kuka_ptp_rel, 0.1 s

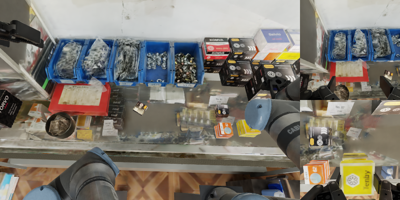R joints -94 -77 -138 -55 90 -4, 313 -429 102, 0 0 -100, 1 -100 0, 62. L joints -45 -53 -111 -86 69 42, 376 321 432, 48 -3 -87, -4 -100 1, 88. Camera 58 -10 734, 48 2 -88, 3 -100 -1

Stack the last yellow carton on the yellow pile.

R: PTP_REL {A1 -0.01, A2 -0.75, A3 -0.56, A4 1.33, A5 0.01, A6 -0.01}
R: GRIP(21.4)
